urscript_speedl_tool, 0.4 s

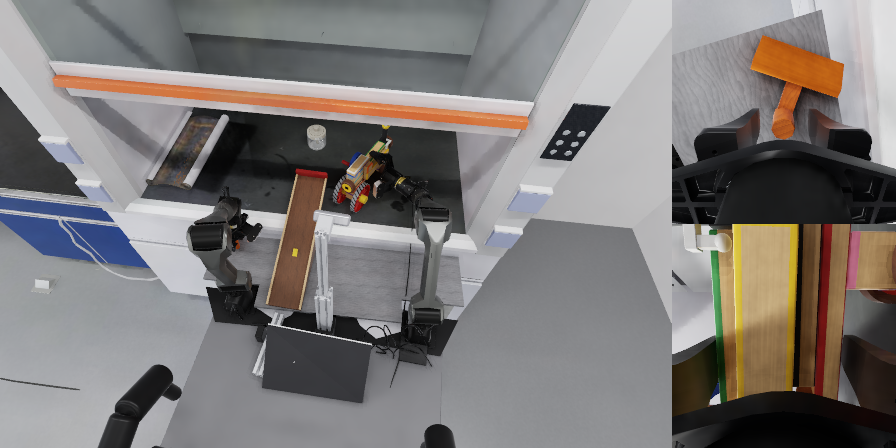R 143 997 990, -69 1 73, 1 100 0, 86. L -354 1129 716, -13 99 1, 36 4 93, 47. Camera 1108, 1 82 58, 100 -1 0

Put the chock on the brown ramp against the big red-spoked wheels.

speedl(in_tool([-0.003, 0.000, 0.003, 0.00, 0.00, 0.00]), a=5) # right
rq_move(2) # right
speedl(in_tool([0.000, 0.000, 0.000, 0.00, 0.00, 0.00]), a=5) # left
rq_move(113) # left
